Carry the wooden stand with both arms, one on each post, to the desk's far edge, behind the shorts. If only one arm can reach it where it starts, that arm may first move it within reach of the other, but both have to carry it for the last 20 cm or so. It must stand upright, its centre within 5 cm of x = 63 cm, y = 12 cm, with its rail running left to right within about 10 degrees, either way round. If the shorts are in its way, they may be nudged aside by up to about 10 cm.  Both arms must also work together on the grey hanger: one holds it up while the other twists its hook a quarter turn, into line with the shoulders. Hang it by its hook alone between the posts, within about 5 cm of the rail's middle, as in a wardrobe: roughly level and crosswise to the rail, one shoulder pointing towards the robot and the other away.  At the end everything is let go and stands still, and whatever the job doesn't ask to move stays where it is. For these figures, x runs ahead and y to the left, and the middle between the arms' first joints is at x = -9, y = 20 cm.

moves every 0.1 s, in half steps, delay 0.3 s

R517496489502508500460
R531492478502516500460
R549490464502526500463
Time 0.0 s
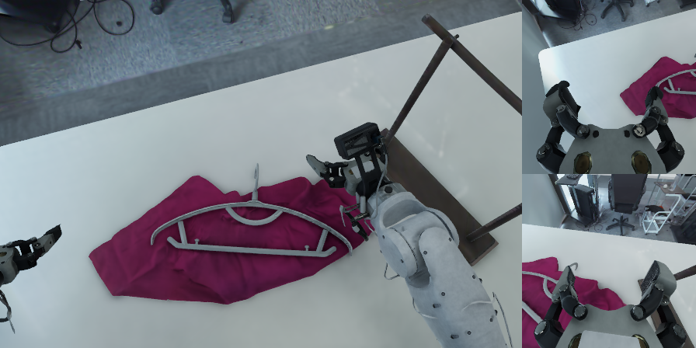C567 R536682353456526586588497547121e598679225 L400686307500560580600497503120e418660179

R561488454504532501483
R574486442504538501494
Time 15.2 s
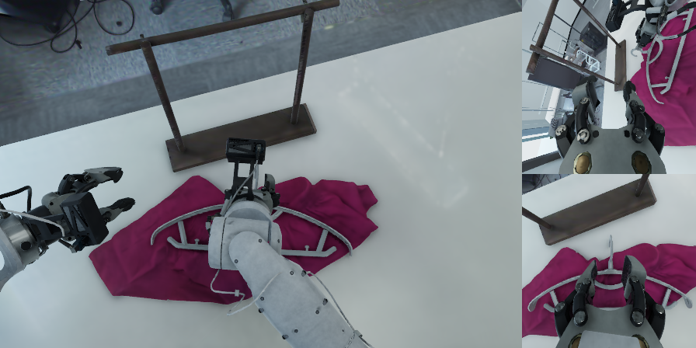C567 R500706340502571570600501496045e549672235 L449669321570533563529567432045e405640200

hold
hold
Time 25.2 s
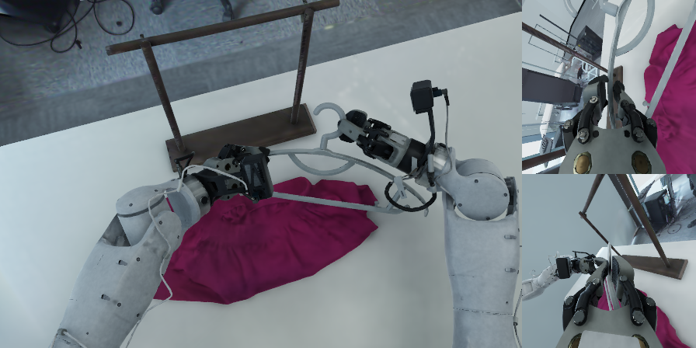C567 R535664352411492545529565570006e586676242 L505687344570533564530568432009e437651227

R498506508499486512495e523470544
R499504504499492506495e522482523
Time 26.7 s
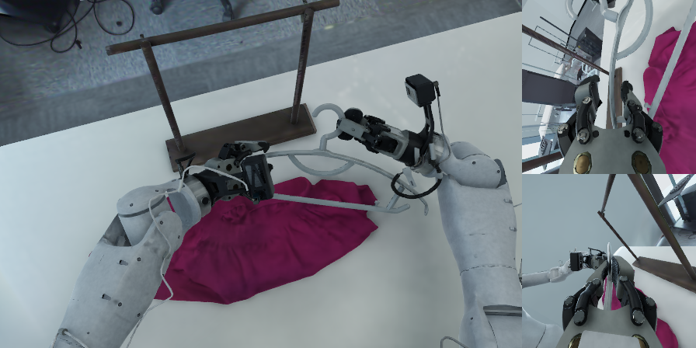C567 R534665353406476526504567574006e591668256 L506687344571532563530567432036e438651227

L452480459
L442474448
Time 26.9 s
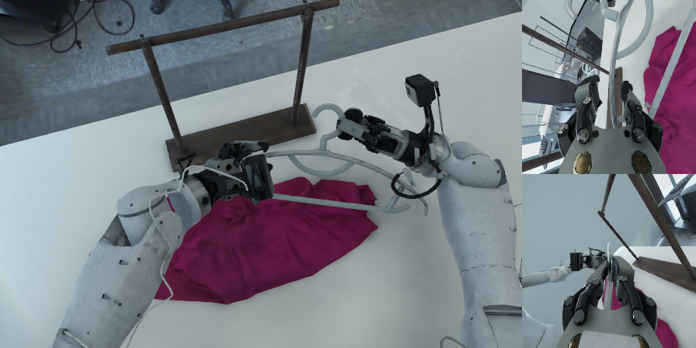C567 R534665353406476526504567574006e591668256 L505686344571532563529568432036e437651226

R492488498505508497495e513512478 L425464441
R484478497510516494495e508524461 L418454435
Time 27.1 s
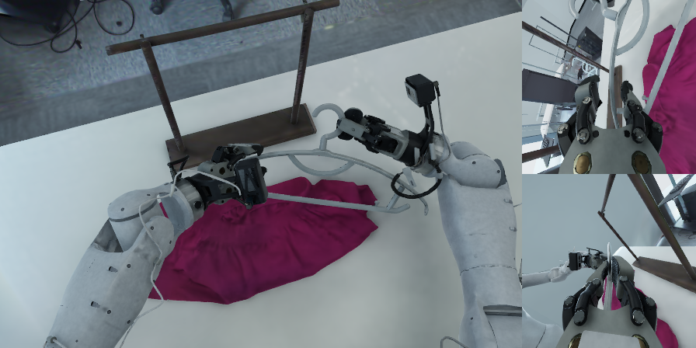C567 R534665353406476526504567574006e591668256 L502685341570533563529568432036e433652223

R473472484513522488495 L413450438
R465464482515528487495 L414450442
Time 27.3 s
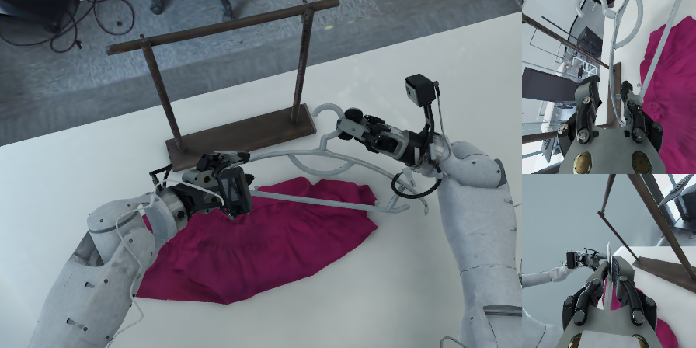C567 R534665354407476527505567574006e591669255 L495682335570533563529568432036e426652218

R458448477521534486495 L425456451
R456440476524538485495 L437462460
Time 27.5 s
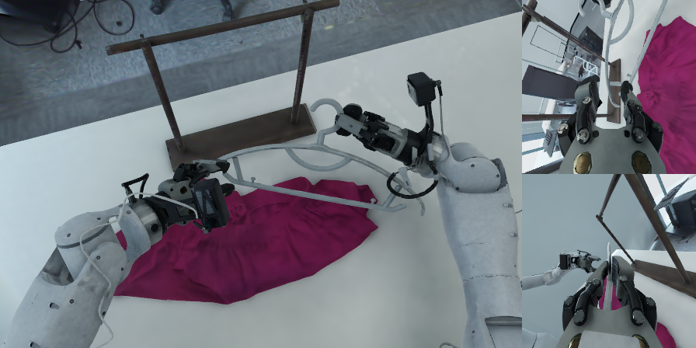C567 R533662354408479533513564576006e591671251 L487677329570533563529567432036e419651211

R454436476524540483495 L455472470
R454436476524540483495 L466478476
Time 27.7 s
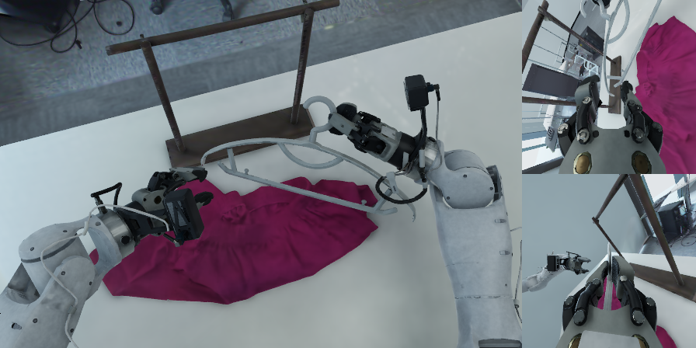C567 R529658353411482542525558577006e588675244 L478673323570533563529568432036e413648205

R450436477524540485495 L485488486
R447440482524538485495 L495496495
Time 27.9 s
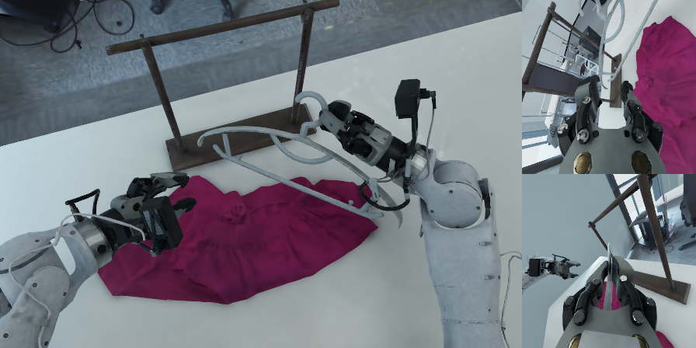C567 R525652351417484554541549577006e582679236 L473669320570533563529568432036e409646200

R439446497524538485495e451498471
R433450508524538485495
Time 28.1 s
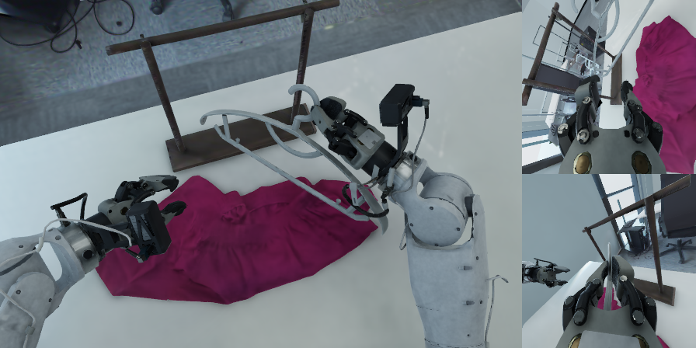C567 R522646349426485565556539573006e575680230 L470668318570533563529568433036e408645198

R422460522522536482495
R416464537522536482495
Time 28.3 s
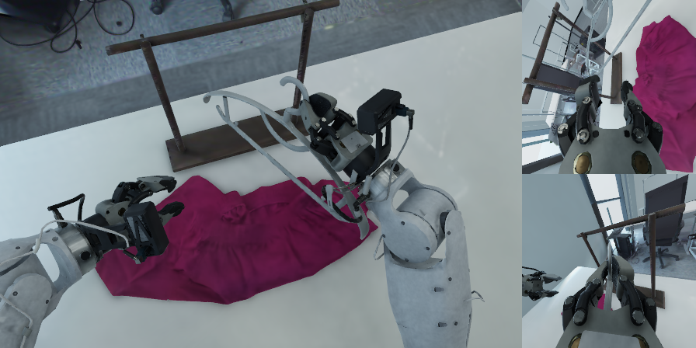C567 R517640349436483575569529566006e569680226 L470667318570533563529568433036e407644198

R422472540519530486495e465480550
R431476536517524489495e476480556
